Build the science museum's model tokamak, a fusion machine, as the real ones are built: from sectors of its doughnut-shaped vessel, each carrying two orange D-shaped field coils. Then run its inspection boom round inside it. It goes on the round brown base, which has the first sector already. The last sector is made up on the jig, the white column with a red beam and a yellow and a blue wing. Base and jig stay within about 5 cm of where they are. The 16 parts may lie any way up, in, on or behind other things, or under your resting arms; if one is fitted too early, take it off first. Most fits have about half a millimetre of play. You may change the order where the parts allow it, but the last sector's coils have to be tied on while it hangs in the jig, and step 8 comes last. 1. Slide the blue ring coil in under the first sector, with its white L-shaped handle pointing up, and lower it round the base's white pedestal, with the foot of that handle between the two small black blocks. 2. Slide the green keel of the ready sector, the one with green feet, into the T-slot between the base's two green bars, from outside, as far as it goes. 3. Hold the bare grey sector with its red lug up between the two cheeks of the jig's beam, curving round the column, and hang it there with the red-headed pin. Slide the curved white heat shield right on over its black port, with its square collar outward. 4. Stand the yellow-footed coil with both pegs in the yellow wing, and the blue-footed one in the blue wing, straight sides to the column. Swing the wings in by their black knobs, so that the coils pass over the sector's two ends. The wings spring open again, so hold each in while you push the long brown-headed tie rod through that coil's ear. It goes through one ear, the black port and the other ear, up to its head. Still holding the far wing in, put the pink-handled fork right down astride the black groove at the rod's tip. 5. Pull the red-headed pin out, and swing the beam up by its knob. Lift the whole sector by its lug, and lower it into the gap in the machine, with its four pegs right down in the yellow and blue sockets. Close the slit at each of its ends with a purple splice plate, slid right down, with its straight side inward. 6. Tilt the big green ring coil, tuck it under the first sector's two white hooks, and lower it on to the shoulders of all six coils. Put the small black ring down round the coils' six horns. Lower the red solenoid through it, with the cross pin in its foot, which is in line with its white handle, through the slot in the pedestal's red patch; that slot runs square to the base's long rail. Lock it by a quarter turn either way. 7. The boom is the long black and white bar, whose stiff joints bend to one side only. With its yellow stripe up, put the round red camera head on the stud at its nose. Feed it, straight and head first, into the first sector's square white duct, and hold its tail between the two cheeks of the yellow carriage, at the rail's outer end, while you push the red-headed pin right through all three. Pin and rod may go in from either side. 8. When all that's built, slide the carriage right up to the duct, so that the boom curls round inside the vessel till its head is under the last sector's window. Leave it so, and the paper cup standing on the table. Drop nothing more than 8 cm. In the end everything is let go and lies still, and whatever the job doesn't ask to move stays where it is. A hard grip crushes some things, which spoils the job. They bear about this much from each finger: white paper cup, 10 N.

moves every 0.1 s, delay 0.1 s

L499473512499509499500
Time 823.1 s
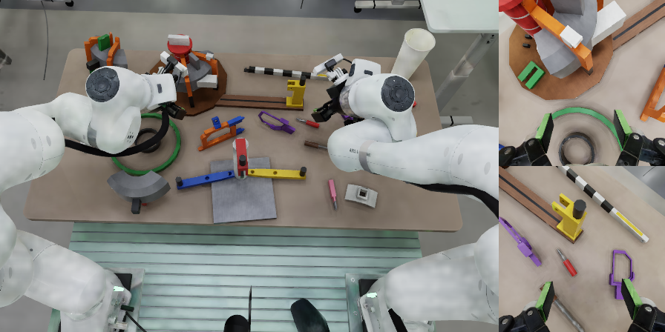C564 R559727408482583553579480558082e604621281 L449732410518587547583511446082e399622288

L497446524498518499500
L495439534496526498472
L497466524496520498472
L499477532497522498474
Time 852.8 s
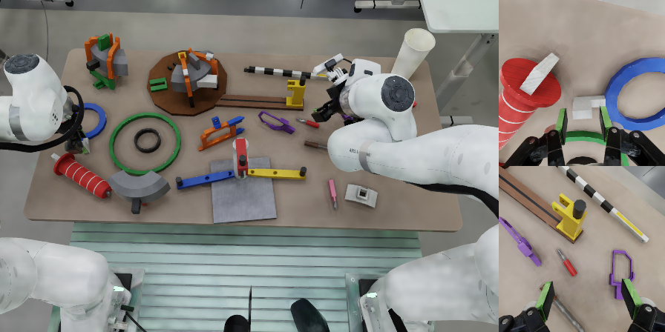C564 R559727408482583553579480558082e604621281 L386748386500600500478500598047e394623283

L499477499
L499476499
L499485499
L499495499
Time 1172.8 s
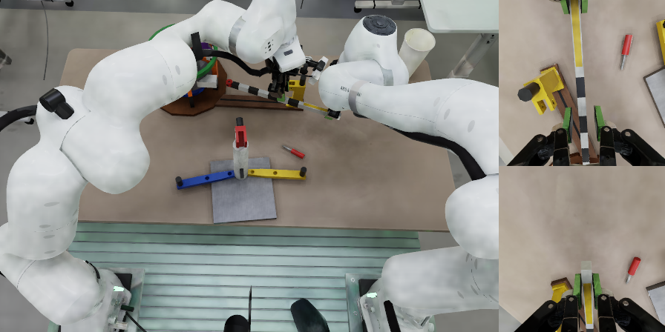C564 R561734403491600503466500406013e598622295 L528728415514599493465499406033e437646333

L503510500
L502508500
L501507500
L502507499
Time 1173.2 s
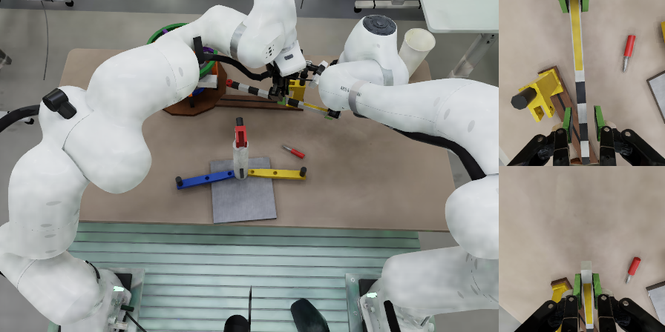C564 R561734403491600503466500406013e598622295 L529732415515599493465499406033e438647333

L502508500
L502505500
L501502500
hold
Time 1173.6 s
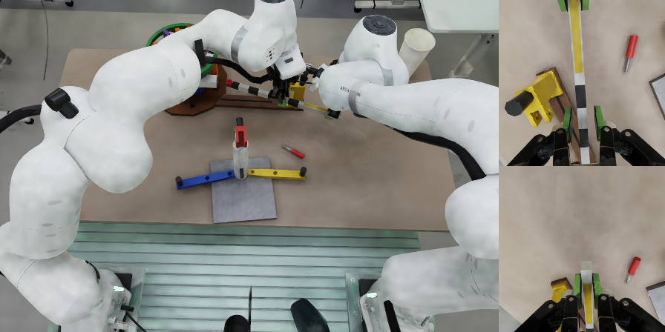C564 R561734403491600503466500406013e598622295 L529734415515599493465499406033e438647334

L501500500500500499467
L501500500500500499467
L501500500500500499470
L500500499500500499480
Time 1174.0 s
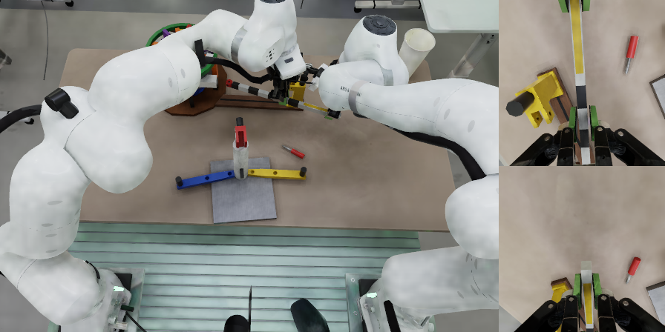C564 R561734403491600503466500406013e598622295 L530734415515599494465499406017e438647334

L500500499500500500487
L500500500500500500487
L500500500500500500487
hold
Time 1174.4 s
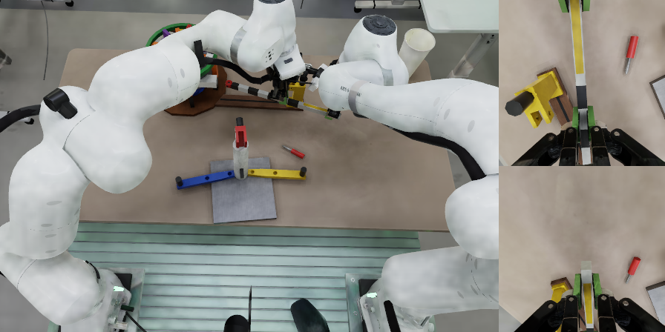C564 R561734403491600503466500406013e598622295 L529734415515599494465499406013e438647334

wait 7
R500500500500500500519
R500500500500500500519
R500500500500500500519
R499500499500500500512
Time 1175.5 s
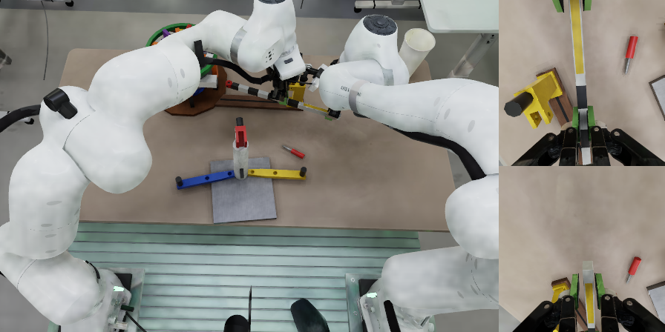C564 R561734403491600503465500406024e598622295 L529734415515599493465499406013e438647334

R500489499
R502477498
R511474491
R518482486
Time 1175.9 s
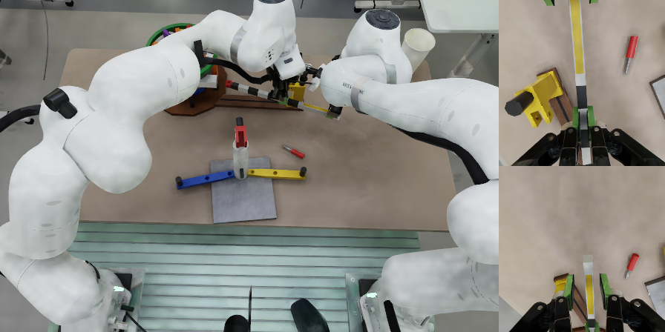C564 R562728403491600503465500406032e598622292 L529734415515599494465499406013e438647334

R517493488
R513495491
R510496492
R511497491
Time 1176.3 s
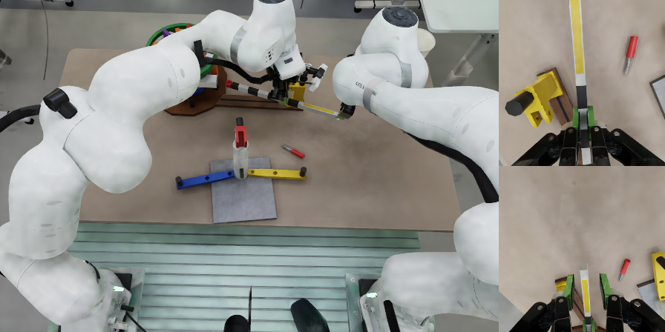C564 R569725399491600503465500406032e599621285 L529734415515599494465499406013e438647334

R509497492
R507498494
R506498495
R506498495
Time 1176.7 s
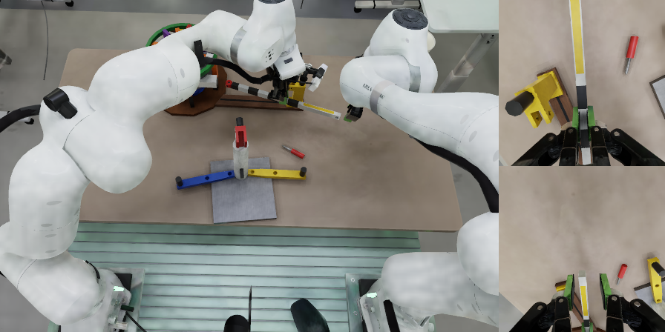C564 R572724397491600503465500406032e599621282 L529734415515599494465499406013e438647334

R506497495
R505497495
R502499496
R500500498
